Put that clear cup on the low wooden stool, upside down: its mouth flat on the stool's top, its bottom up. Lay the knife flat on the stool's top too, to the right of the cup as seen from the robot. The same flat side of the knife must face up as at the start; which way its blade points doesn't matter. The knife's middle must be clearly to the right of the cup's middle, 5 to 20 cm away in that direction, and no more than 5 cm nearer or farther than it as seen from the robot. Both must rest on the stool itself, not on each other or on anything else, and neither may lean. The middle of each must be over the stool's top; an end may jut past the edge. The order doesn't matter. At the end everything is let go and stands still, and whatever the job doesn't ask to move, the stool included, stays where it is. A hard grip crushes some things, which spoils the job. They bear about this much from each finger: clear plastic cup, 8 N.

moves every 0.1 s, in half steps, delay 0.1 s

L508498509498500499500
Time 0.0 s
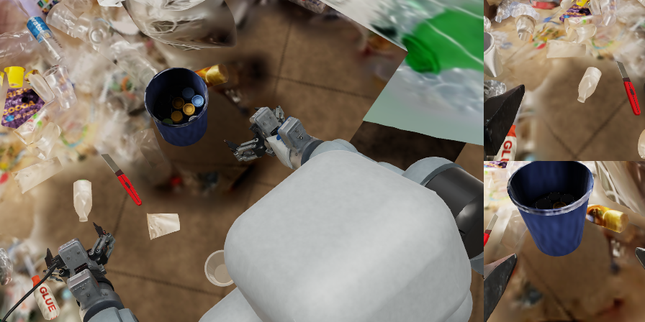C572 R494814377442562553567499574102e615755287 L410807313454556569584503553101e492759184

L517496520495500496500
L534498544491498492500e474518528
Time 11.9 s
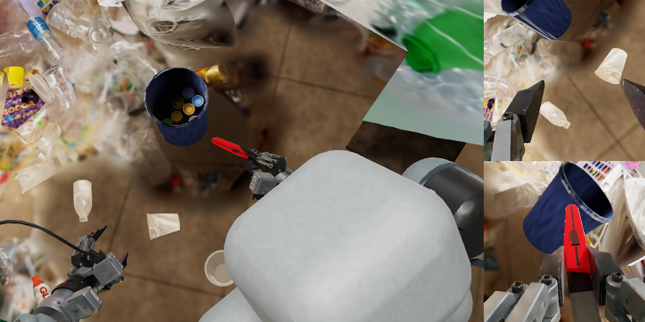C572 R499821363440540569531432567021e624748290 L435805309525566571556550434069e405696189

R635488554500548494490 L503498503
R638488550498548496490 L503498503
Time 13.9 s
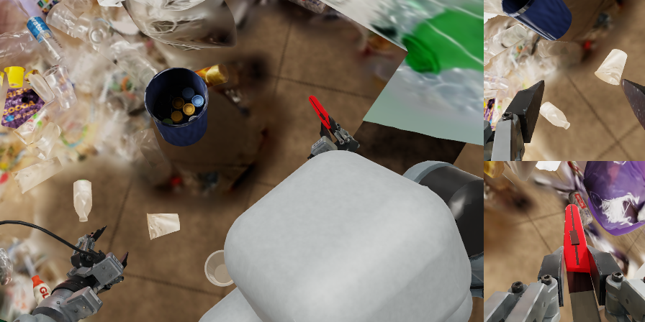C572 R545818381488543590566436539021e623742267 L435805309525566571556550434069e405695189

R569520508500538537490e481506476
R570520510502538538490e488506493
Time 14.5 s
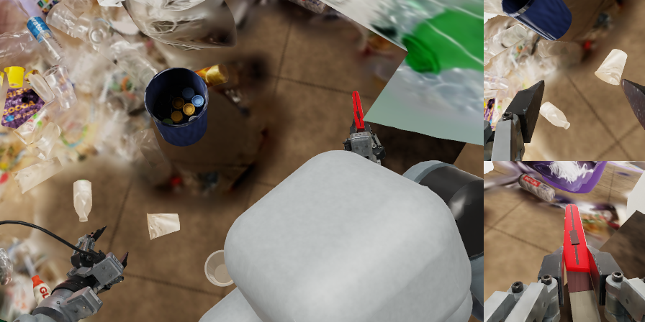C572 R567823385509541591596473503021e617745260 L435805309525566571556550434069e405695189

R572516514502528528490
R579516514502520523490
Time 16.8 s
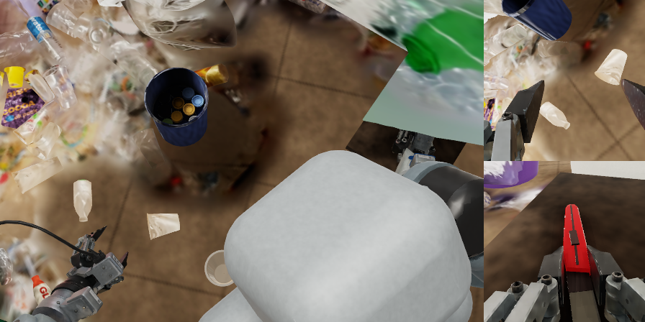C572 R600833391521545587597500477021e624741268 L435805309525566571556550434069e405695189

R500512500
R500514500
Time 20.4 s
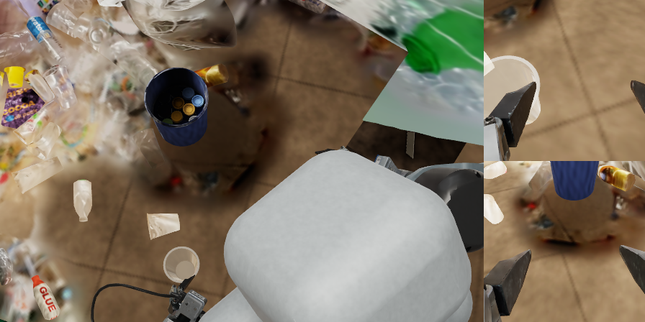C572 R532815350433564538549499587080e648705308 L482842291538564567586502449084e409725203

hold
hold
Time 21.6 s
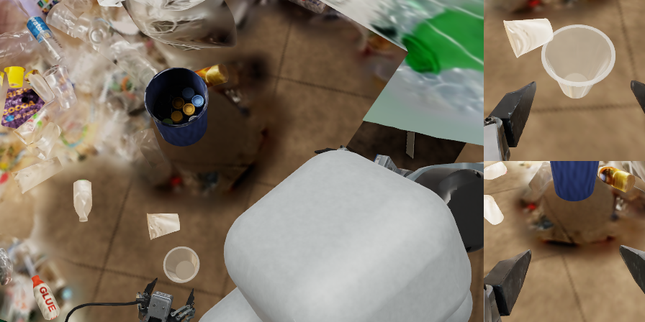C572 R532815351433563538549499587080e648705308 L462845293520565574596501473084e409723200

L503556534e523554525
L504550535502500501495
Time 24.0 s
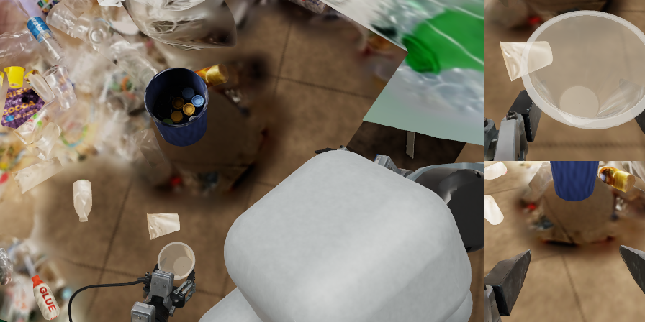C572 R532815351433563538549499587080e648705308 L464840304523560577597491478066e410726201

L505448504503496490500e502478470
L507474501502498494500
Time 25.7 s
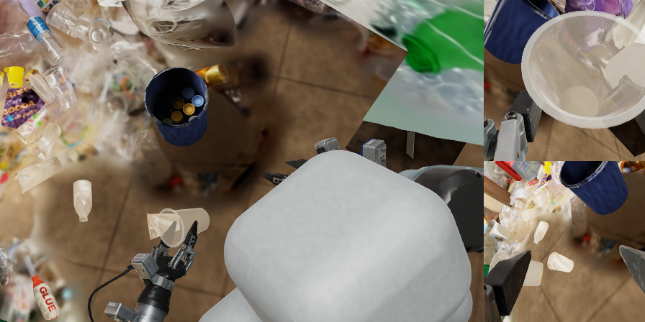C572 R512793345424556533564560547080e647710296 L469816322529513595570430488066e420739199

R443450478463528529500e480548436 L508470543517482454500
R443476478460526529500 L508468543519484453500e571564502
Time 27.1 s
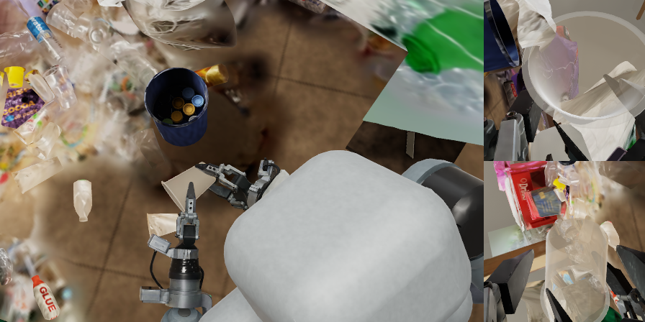C572 R476803345417539539528591468075e616751272 L471803339504478598521405478066e444760204

R497506497e504502517
R498504496
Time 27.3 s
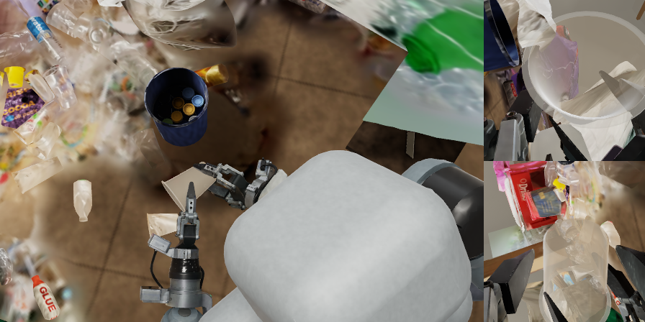C572 R475804346417539539527591467074e616751274 L471803339504478598520405478066e444760204

R498502496
R498502496
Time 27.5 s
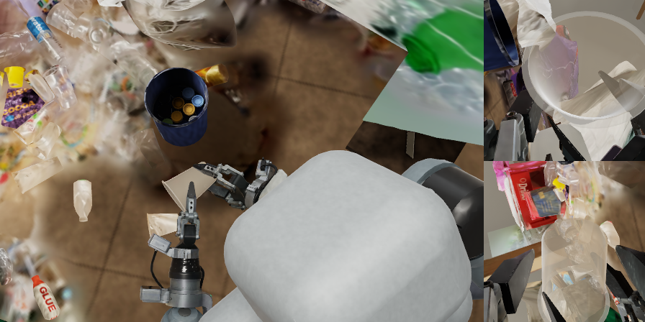C572 R475804346417539539527591468074e616751274 L471803339504478598520405478066e444760204

R500504497
hold
hold
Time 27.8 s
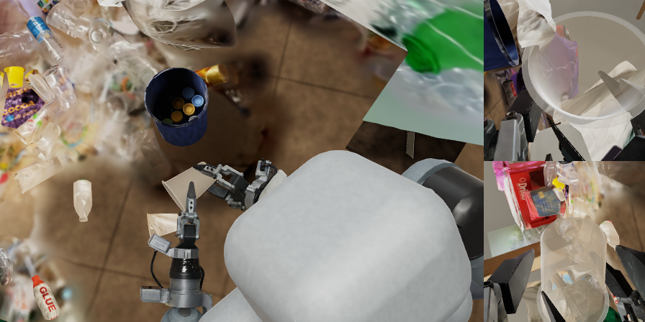C572 R475804345417539539528590467074e616751274 L471803339504478598520405478066e444760204

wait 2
R496500502498500499495
R492498504498500499495
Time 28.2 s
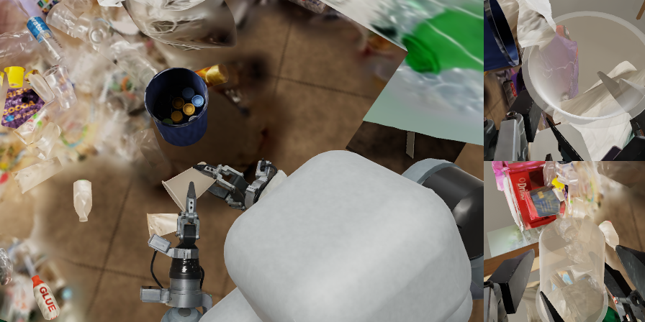C572 R475805345417540539528590467074e616752274 L471803339504478598520405478066e444760204

R492496506500500500495
R493496505502500501495e503504521
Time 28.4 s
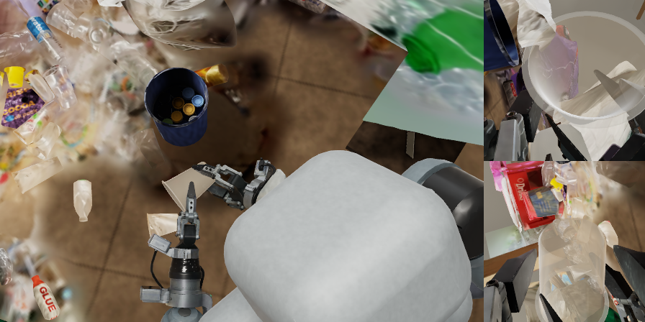C572 R475805346417540539528590467070e615752275 L471803339504478598520405478066e444760204

R496498502500500500495e506502518
R498500499500500500495
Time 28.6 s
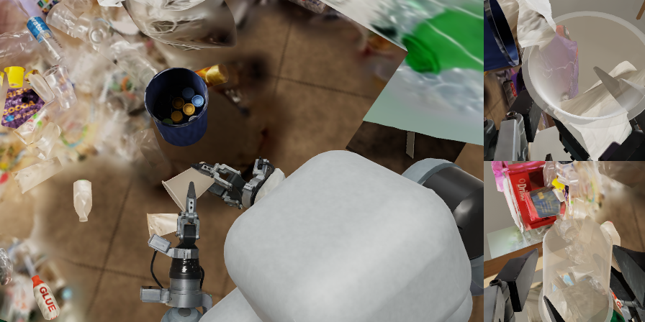C572 R474804346417540539528590467067e615752276 L471803339504478598520405478066e444760204

R500500500500500500495
R500500500500500500495
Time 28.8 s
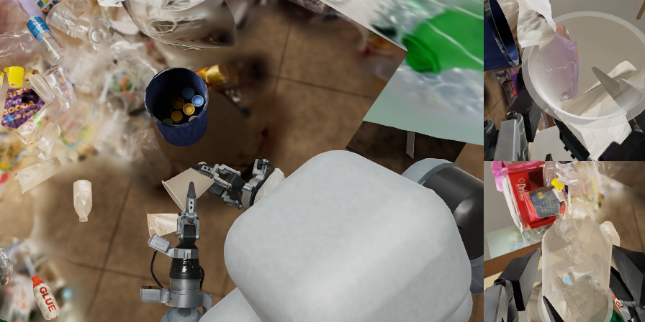C572 R474804346417540539528590467063e616753277 L471803339504478598520405478066e444760204

R501500498500500500495
R500500500500500500495
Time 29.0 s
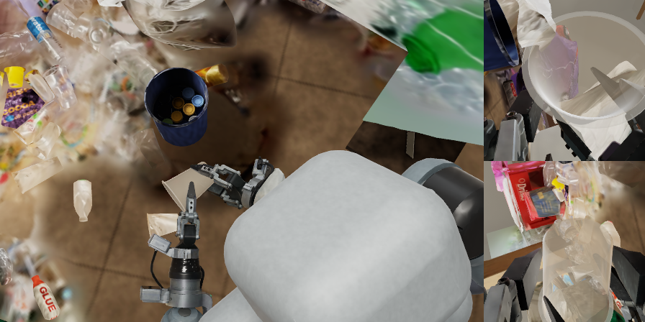C572 R474804346417540539528590467060e616753277 L471803339504478598520405478066e444760204

hold
hold
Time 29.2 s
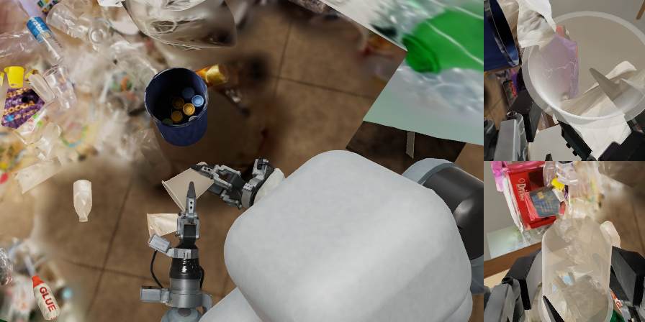C572 R474804346417540539528590467057e616752277 L471803339504478598520405478066e444760204

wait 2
R500500500500500500495
R500500500500500500495
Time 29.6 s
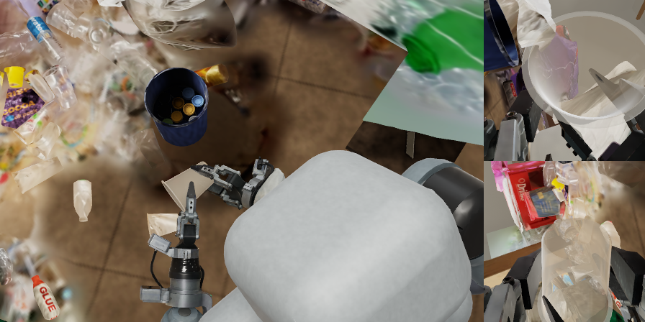C572 R474804346417540539528590467057e616752277 L471803339504478598520405478066e444760204

R500500500500500500495
R500500500500500500508
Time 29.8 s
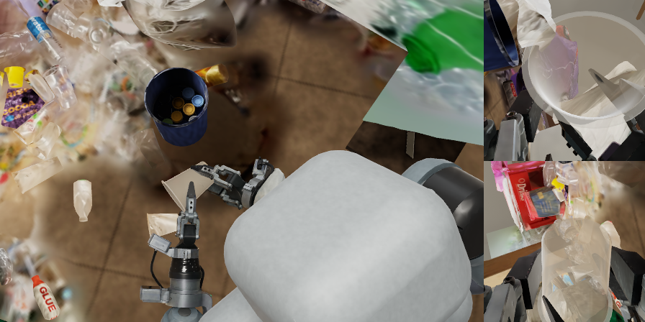C572 R474804346417540539528590467056e616752277 L471803339504478598520405478066e444760204

hold
hold
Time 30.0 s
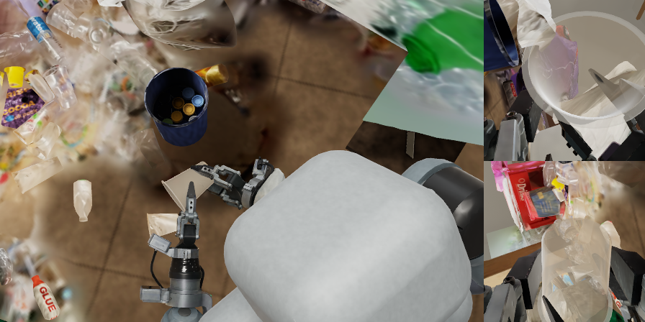C572 R474804346417540539528590467056e616752277 L471803339504478598520405478066e444760204

hold
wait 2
L500500497500500500522
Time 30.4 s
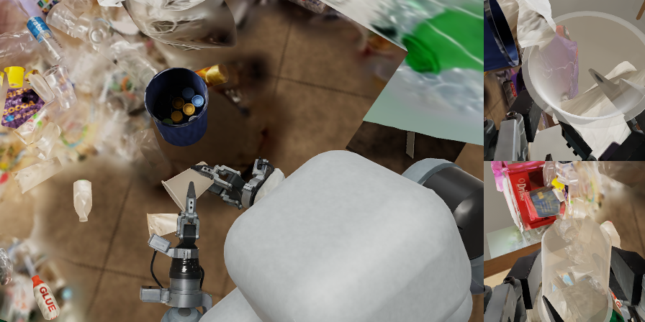C572 R474804346417540539528590467056e616752277 L471803339504478598520405478066e444760204

L501500496500500500522
L500502487500500500516
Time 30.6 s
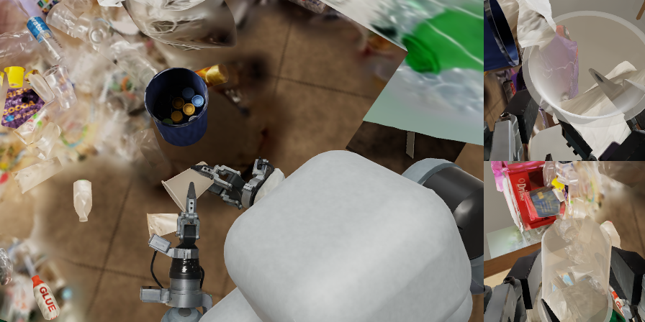C572 R474804346417540539528590467056e616752277 L471803339504478598520405478077e444760204

L498504480502500501505
R502500501e507498516 L494508458
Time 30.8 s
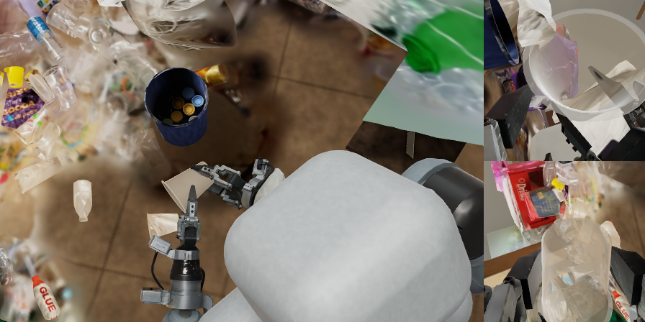C572 R474804346417540539528590467056e616752277 L472803337504478597520405478087e444760203

Re509498518 L491510443
R522506505505502491500 L482504438
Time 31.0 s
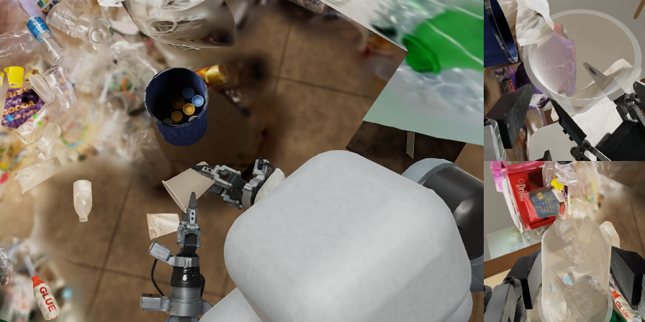C572 R474804346417540539528590466056e616752278 L472804333505478597520405477087e444759201

R542514509509504484500 L478488442
R574526518514506470500 L477480462
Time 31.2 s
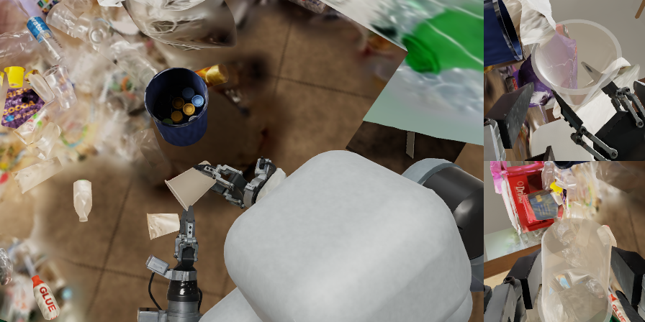C572 R477805347419542541531590468056e618751278 L470805326505478598520405478087e443756197

R602534528521510460500 L481480479e496484473
R616526532522512456500 L490484494e503492484
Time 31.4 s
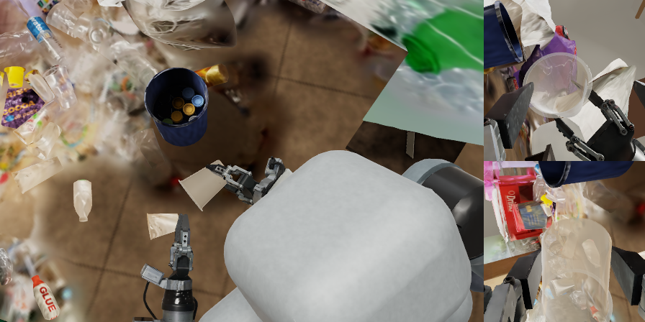C572 R485809349426550546542587473056e621748278 L468803323505478598521405478087e442754194

R624518533521512453500 L494494498
R627500539523512454500
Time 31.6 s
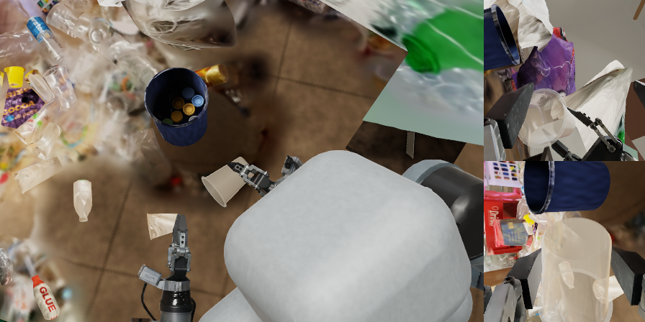C572 R498812352438557553556580478056e625744278 L467802322504478597521405477087e442754192

R631490540522512456500e536454488
R631484543523512454500e531454485 L496500499
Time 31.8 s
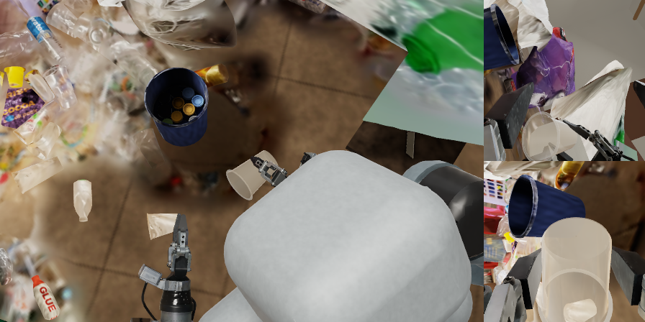C572 R511812356451562561568571483056e629740277 L468802322504478597520405477087e442754192

R635484545523512454500 L496500499
R632488545522512456500
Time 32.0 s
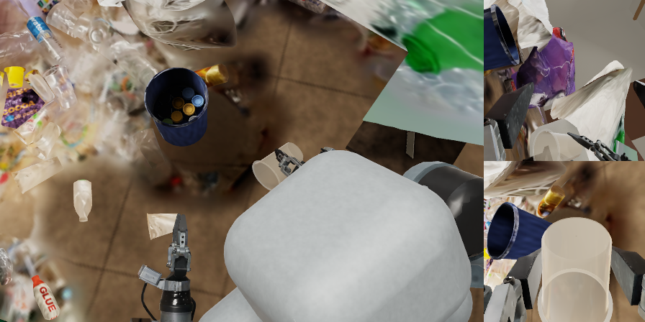C572 R525810361465564569579559485056e632736276 L467802322504478597521405477087e442754192

R633492547523512454500
R632498545523512454500
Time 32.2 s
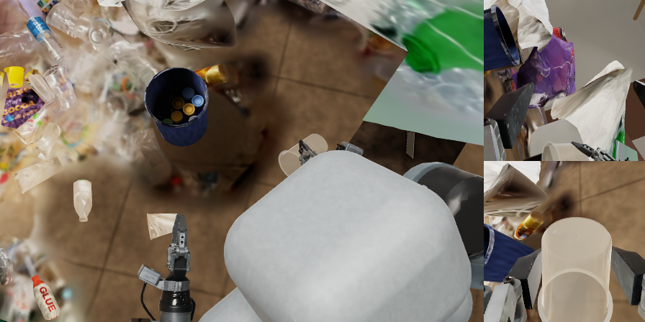C572 R539809366479562575588546486056e634732275 L467802322504478597521405477087e442753192

R632504545523512454500e501490477
R627516544523512454500e489504475
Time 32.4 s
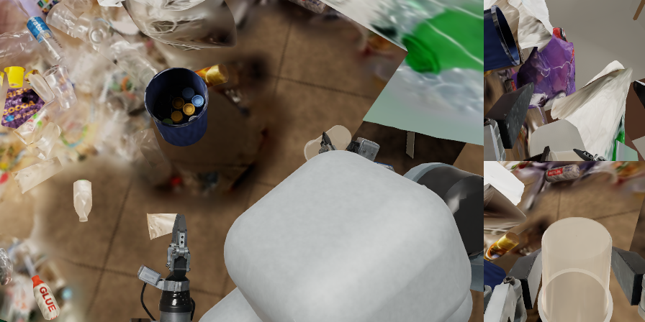C572 R552808371493558581594532486056e634731274 L467802322504478597521405477087e442753192

R624530542520512454500
R601536535517510462500
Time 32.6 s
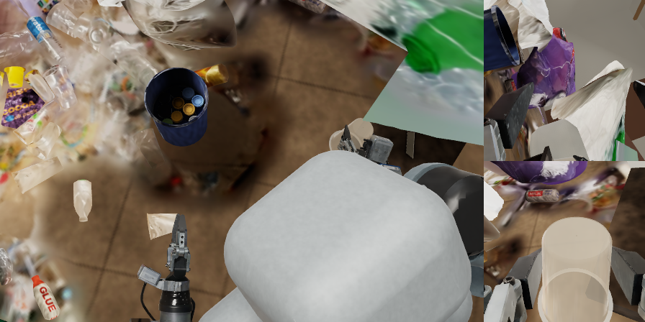C572 R565809375505551586597516484056e633732271 L467802322504478597521405477087e442753192

R579534530514508470500
R547524519509504484500
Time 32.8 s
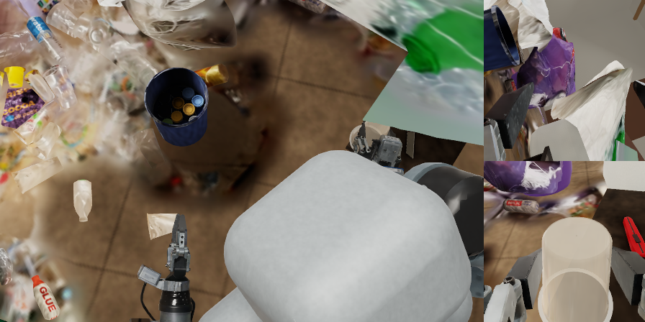C572 R574813378514544589598504482056e631734271 L467802322504478597521405477087e442753192

R525516511504502493500e488512493
R508504506e491508492
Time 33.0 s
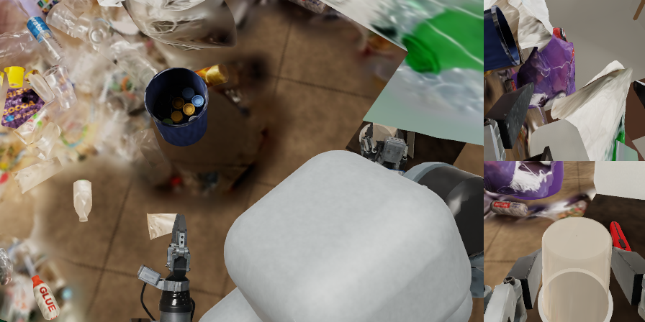C572 R578815379518541589598499481056e630736271 L467802322504478597521405477087e442753192

R502502504
R499498504
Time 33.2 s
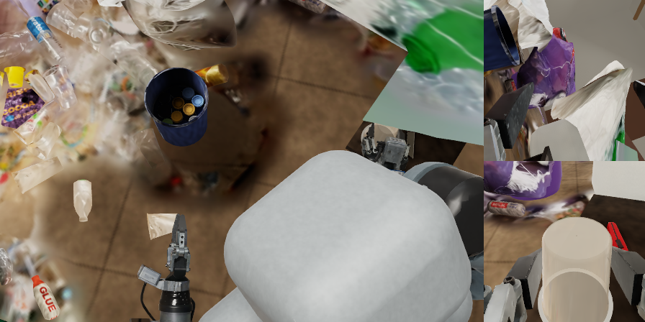C572 R579816379518541589598499480056e629736270 L467802322504478597521405477087e442753192

R499498504
R499498504
R499498504
hold
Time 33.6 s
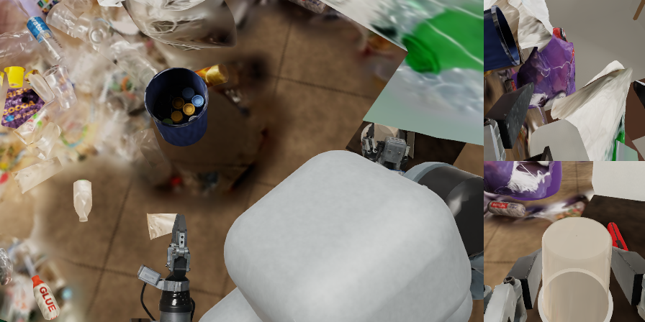C572 R579816380518541590598499480056e629736270 L467802322504478597521405477087e442753192

hold
hold
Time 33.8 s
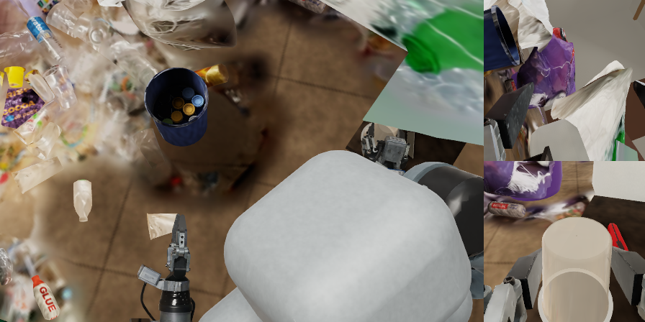C572 R579815380518540590598499480056e629736270 L467802322504478597521405477087e442753192

hold
R500506500
R500512500
R500514497
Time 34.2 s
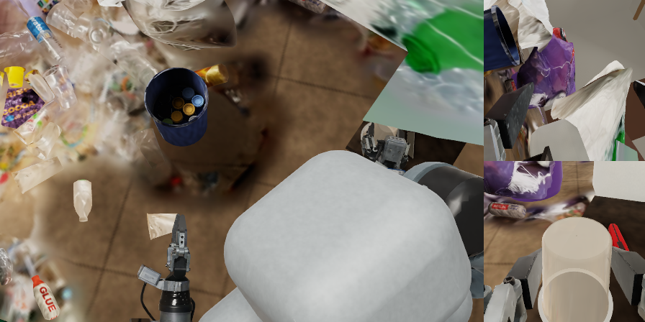C572 R579816380518540590598499480056e629736270 L467802322504478597521405477087e442753192

R498514496
R498516496
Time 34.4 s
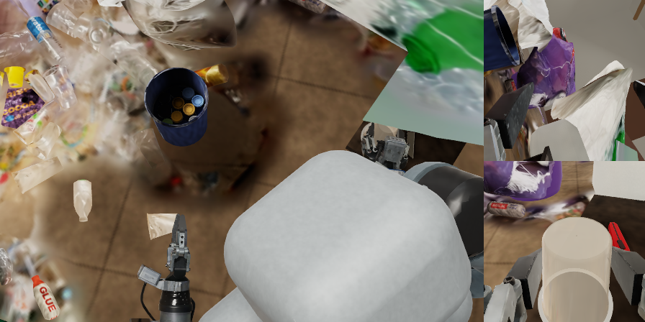C572 R579817380518540590598499480056e629737270 L467802322504478597521405477087e442753192

R498514499
R500514497e486510488
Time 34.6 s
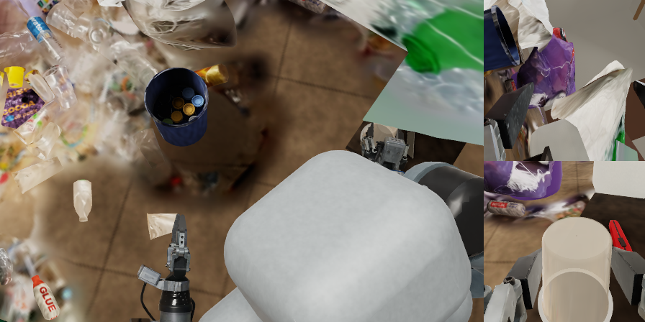C572 R579818381518540590598499480056e628738270 L467802322504478597521405477087e442753192

R498514496e486510486
R500500500500500500500
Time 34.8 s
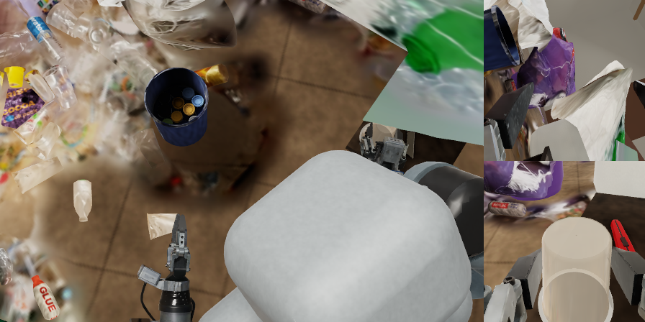C572 R578818381518539590598500481056e627738270 L467802322504478597521405477087e442753192

R500500500
hold
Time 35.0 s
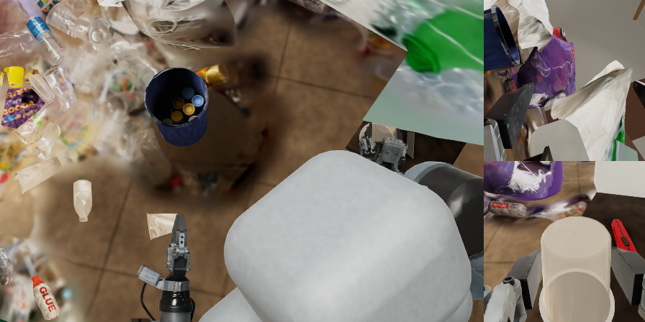C572 R578819381518539590598500481057e627739269 L467802322504478597521405477087e442753192

hold
hold
R501500498500500500529
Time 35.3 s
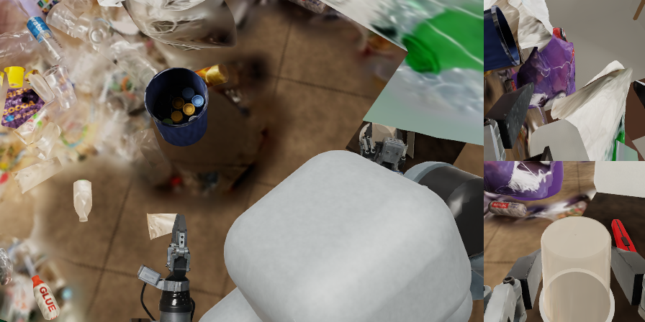C572 R578819381518539590598500481057e627739269 L467802322504478597521405477087e442753192

R500498500500500500529
R498496493500498500520
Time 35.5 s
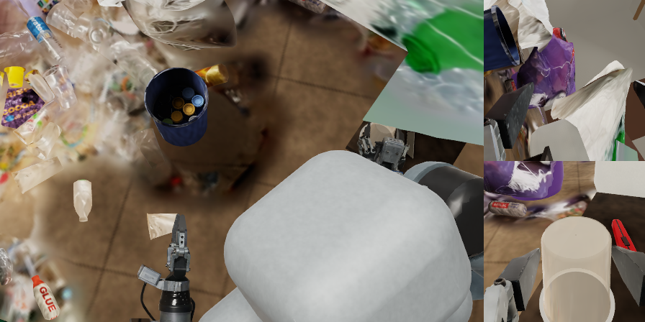C572 R578819381518539590598500481072e627739269 L467802322504478597521405477087e442753192

R497496487500498500505
R494490464497492500500
